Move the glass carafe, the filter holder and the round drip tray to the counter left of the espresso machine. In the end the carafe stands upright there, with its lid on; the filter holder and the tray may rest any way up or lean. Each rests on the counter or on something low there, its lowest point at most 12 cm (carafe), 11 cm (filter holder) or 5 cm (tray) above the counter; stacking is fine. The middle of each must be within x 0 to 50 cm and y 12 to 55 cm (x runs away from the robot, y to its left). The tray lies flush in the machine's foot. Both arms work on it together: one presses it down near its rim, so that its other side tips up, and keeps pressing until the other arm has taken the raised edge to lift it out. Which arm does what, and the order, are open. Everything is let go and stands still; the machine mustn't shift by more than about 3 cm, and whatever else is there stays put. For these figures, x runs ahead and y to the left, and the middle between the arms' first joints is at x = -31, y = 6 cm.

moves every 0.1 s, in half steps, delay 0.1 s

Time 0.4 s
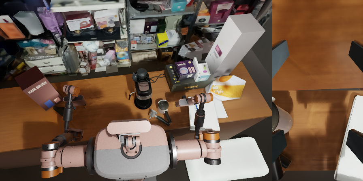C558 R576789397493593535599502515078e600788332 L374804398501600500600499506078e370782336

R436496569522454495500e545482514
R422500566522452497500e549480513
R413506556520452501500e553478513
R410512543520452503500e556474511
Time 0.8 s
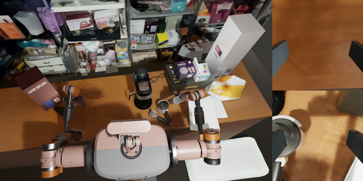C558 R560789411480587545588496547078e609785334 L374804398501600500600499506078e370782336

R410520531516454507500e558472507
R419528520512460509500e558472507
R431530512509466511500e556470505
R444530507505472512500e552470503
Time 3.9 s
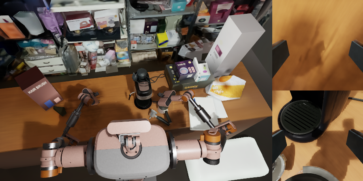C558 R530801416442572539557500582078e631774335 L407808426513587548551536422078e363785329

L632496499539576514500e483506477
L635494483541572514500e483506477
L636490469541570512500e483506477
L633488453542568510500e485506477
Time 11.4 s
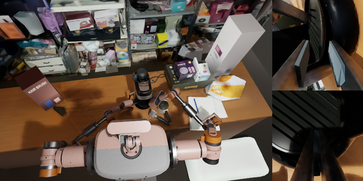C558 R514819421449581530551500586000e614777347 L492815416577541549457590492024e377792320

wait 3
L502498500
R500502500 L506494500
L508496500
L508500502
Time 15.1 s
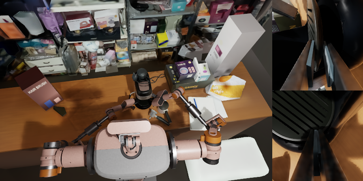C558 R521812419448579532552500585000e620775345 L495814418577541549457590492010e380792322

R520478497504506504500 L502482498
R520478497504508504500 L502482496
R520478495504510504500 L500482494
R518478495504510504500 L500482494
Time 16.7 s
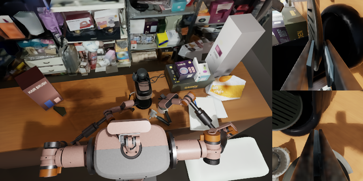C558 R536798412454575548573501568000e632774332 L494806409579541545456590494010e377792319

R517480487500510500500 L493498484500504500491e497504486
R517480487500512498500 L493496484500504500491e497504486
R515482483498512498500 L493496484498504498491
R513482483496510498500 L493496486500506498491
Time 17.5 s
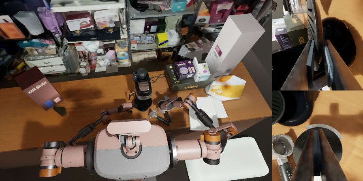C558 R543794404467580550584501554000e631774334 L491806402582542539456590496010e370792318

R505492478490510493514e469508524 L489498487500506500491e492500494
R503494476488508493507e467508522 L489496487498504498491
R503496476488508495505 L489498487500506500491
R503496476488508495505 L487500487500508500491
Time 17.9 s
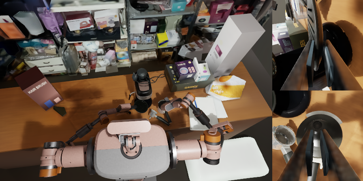C558 R545794399476586544588500548009e626775339 L489805399584542535456590499010e367791318

R503500474488506493510 L487498489500506500491
R503502476488506493508 L487498489500506500491e488498495
R503500476488506495511 L489498487500506500491e490500495
R503498476488504495508 L489496489498506500491
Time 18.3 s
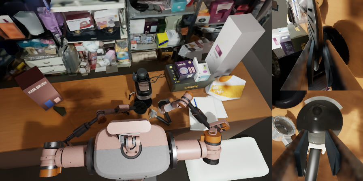C558 R547794394483591538591500542024e622775343 L487805397586542531456590502010e362789320

R505498476490504495510 L487500489500506500491
R503496476490504495508 L486498491500504500491
R503496474490504495510 L487498489500504500491e488498493
R503496474490504497507 L487498489500506500491e488498493
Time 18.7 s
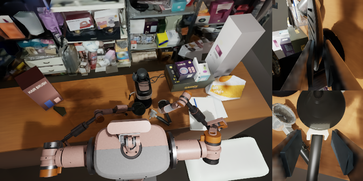C558 R549795388488594530592499539039e619775345 L484805395587542527456590503010e358787320

R505496474490506497508 L486498491
R505496476490506497506 L484500491500502500491
R503498476492504498508 L487498489500504500491
R505498476494504498506 L486498491
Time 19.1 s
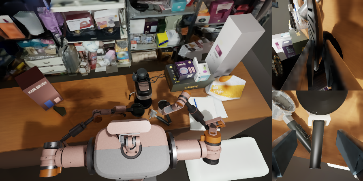C558 R550795382491597523594500535052e616776347 L481805392587542524456590504010e355787319

R505498474494504498500 L484498491500504500491
R505496474494504500500 L486496491
R501496486 L490496495
R501494488498502500500 L490492495500502500491
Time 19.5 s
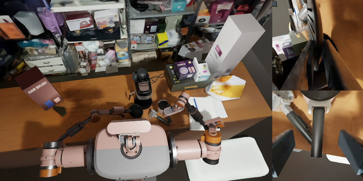C558 R551794378494598519595500533056e615776347 L478805390588543522455589505010e352785319

R503492486 L486490495
R503490486498502500500 L486490497500502500491
R503486484498504500500e482506503 L486486495500504500491
R501484482498504500500e478506505 L482482493e484492499
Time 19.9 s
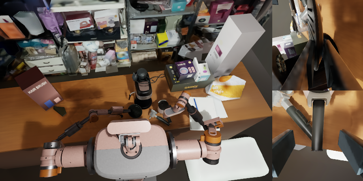C558 R552793375495598518595499531056e613777347 L476803389588542521456590505010e349784319

R501482482498504500500 L478482493500502500491e482492497
R503478482 L480482495500504498491
R503478482500504500500 L480482493
R503478484 L478482495500502500491
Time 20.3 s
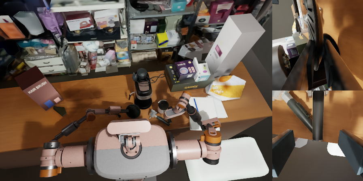C558 R553790370496599516596499528056e610777348 L472799388589542518456590507010e345782320

R498486492 L488488495
R498494500e504492506 L496496500
Re508494504
hold
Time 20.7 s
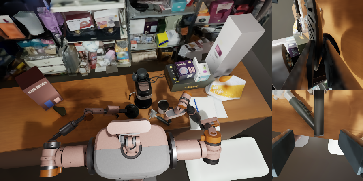C558 R553788368496599516596499527056e608777350 L470798387589542518456590507010e342780319

hold
hold
L484510501500492500491e497508474
L444534501498476502491e492526415
L410552497494462504491e491532367
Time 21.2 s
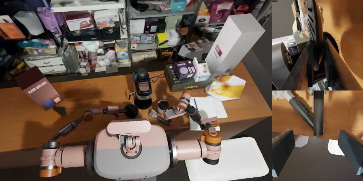C558 R553788369496599516596499527056e608777350 L467799388588542522456590505010e342781316

L418546494496466506491e494522384
L460522492500486504491e497508444
L490506495
hold
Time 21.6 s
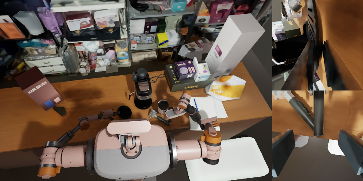C558 R553788369496599516596499527056e608777350 L455806387582545536453588495010e341785298

hold
hold
L473506527496490500491e496498498
L399518589488466501491e486490495
L312522648482440503491e474484495
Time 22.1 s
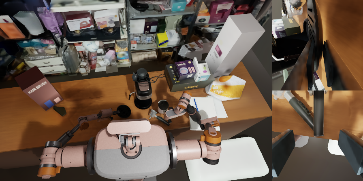C558 R553788369496599516596499527056e608777350 L450806391580546539455588489010e340784298

L255514668482428501491e468478492
L256498644488432499491e470480492
L327492591494454498491e480486495
L424494536498482500491e492494500
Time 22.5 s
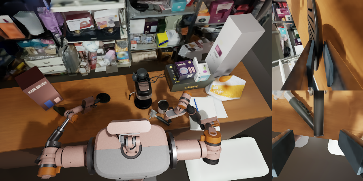C558 R553788369496599516596499527056e608777350 L406809421555552565466585460010e335781296

L484498507
hold
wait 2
R500512502 L500504500
R500524502504500502500 L500510500
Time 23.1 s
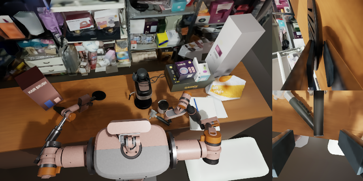C558 R553788369496599516596500527056e609777349 L400808424552552568469585459010e334780296

R502528502 L500514500
R502528502504500500500 L500514500
R502530502506500500500 L500512500
R502530502506500502500 L500512500
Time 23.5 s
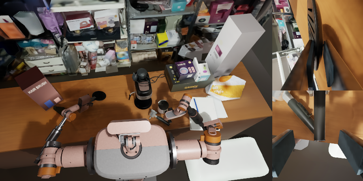C558 R553793370494598519596500527056e613778345 L400810424552552568469585458010e334781296

R504530502504500502500 L500514500
R504530502504498500500 L500514500
R502530500506498500500 L500514498
R502530500 L500512498
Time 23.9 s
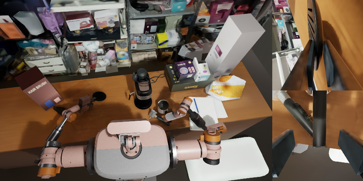C558 R553799370493597523596501528056e619779338 L400812424552552568469585458010e335781296

R502530500 L502512500
R502528502502500500500 L502512500
R500530502 L500512500
R500530502 L500510500
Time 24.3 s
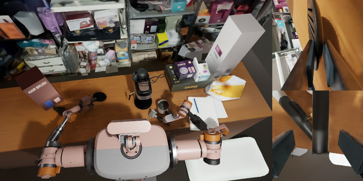C558 R553804371492596526596501528056e623780333 L400815424552552568469585458010e335781295

R500530502 L500510500
R502530502 L500510500
R502518500498500500460 L500506500500500500539
R502506500498500500460 L500502500500500500539
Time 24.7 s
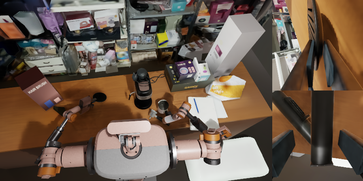C558 R553810371492596526596501528046e625781329 L400816424552552568469585458017e335781295

R500502500500500500463 L500500498500500500524
R500500500500500500475
R500500500500500500476
R500500500500500500476
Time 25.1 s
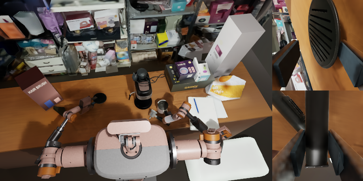C558 R553810372492596525596501528025e625781329 L400817424552552568469585458049e335781295

hold
R500494500 L494500492
R500488500 L489500483
R500484500 L485500479
R500484502 L483498479
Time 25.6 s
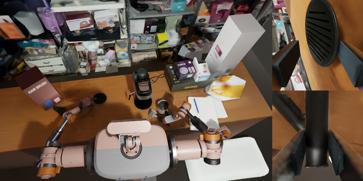C558 R554810371493597524596500528025e625781329 L400817422552552567469585458049e334781293

R498490502e488506501 L489498487
R498490502e488508499 L491496489
R498488500 L491492487
R498490500 L491492487
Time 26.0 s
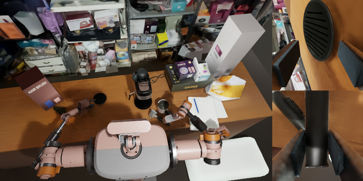C558 R554807371493597524596500528025e623781331 L397817419552552567469585458049e332779290

R500488502 L491488487
R500484502 L491482487
R498484502 L489480487
R498484502 L489480485
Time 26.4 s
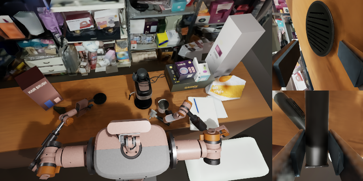C558 R554805371493597524596500528025e622781332 L396813417552552568469586459049e329777288

R498482500 L489480485
R500482502 L489480485e476480491
R498490502 L494488492e482484495
R498496502 L498498496
